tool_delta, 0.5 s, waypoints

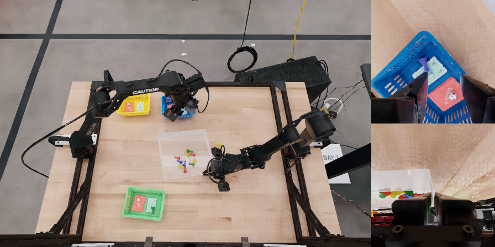R 79 1003 218, -77 63 -12, 13 -2 -99, 2. L -15 949 501, 14 99 6, -60 14 -79, 29. Camera 1036, -1 91 41, 100 1 0

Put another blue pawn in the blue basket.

R500500500500500500498 L611620515486500593501
